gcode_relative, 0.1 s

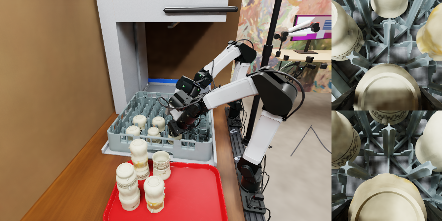R 304 -46 98, 39 42 -82, 72 -70 -2, 64. L 305 64 110, 41 -40 -82, -69 -72 1, 55. Camera 207 764 624, 17 -85 -49, -98 -19 -2

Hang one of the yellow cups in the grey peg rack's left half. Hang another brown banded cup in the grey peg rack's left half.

T1 G91 G1 X1.0 Y1.0 Z2.0 A0.0 B-0.5 C0.0 S90.0
T2 G91 G1 X0.0 Y0.0 Z0.0 A0.0 B0.0 C0.0 S84.5
